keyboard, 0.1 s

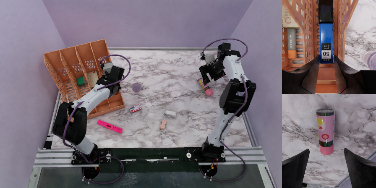R 431 868 572, -11 97 22, 91 1 42, 74. L -158 862 526, -25 70 67, 94 1 34, 28. Camera 961, 1 88 48, 100 -2 0

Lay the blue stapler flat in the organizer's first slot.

R> x1 L> f2 x28
